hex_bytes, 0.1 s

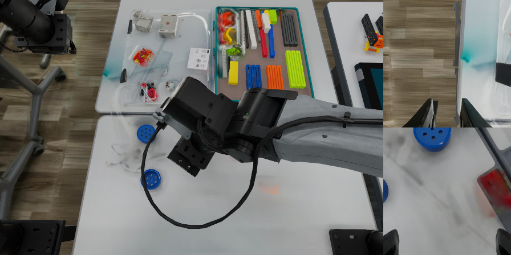R -12 474 155, -36 91 20, 52 2 85, 84. L -300 411 367, -1 95 30, 100 1 0, 25. Camera 553, -1 93 37, 100 1 0

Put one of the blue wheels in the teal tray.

81A7A681880F8107D025D800800800800800800BD1
